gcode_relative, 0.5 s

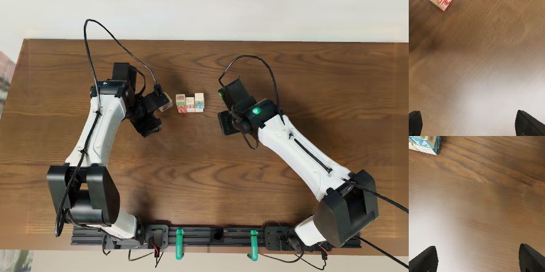R 344 -50 150, 38 10 -92, 27 -96 1, 60. L 343 206 136, 12 -25 -96, -81 -59 5, 68. Camera 27 37 896, 33 1 -94, 1 -100 0

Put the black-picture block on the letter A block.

T1 G91 G1 X0.0 Y0.0 Z0.0 A0.0 B0.0 C0.0 S60.4
T2 G91 G1 X-1.0 Y0.0 Z0.9 A0.0 B0.0 C0.0 S69.8
